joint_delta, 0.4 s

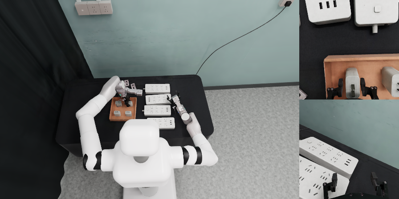R joints 11 35 -27 -80 17 -7 -1, 575 -247 71, 95 29 -14, 32 -89 32, 70. L joints -81 20 99 -50 -19 22 -67, 534 110 43, -1 -21 -98, -100 7 0, 38. Camera -197 -34 1317, 51 -2 -86, -5 -100 -1

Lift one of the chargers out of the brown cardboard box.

L501501500498500501501462
